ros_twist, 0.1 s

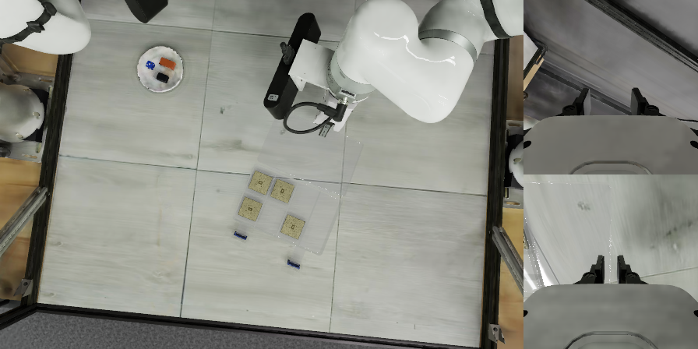R 47 -98 55, -12 3 -99, 95 -28 -12, 16. L 262 112 343, 52 -85 1, 43 26 87, 52. Camera -123 13 708, 7 1 -100, 10 -100 0

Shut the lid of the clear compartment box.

right_twist: {linear: {x: -0.004, y: 0.003, z: -0.018}, angular: {x: 0.00, y: 0.00, z: 0.00}}
right_gripper: {position: 0.016}
left_twist: {linear: {x: 0.000, y: 0.000, z: 0.000}, angular: {x: 0.00, y: 0.00, z: 0.00}}
left_gripper: {position: 0.052}
